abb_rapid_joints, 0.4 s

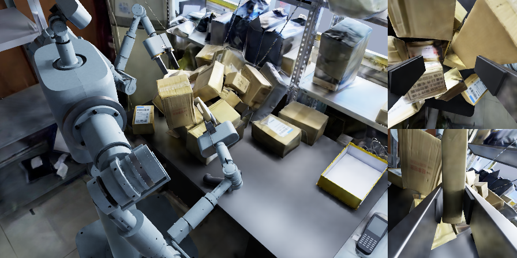R joints 108 -81 -104 -88 89 60 -101, 463 -16 250, 32 94 -9, 84 -24 49, 24. L joints -119 -84 74 -113 -54 130 33, 486 380 277, 17 -64 -75, -86 -46 20, 88. Camera -76 -810 1089, 37 63 -68, 86 -50 0
T_ROB_R: MoveAbsJ [107.8,-80.6,-104.1,-88.4,88.9,60.3,-100.5], vmax, fine, tool0;
T_ROB_R: g_MoveTo 24.4;
T_ROB_L: MoveAbsJ [-119.4,-83.7,74.2,-113.3,-54.2,129.5,33.1], vmax, fine, tool0;
T_ROB_L: g_MoveTo 87.8;

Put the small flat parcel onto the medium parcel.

T_ROB_R: MoveAbsJ [106.9,-74.7,-111.8,-107.5,69.8,69.3,-90.7], vmax, fine, tool0;
T_ROB_R: g_MoveTo 12.8;
T_ROB_L: MoveAbsJ [-120.2,-82.6,69.8,-99.0,-69.8,128.7,56.8], vmax, fine, tool0;
T_ROB_L: g_MoveTo 78.8;
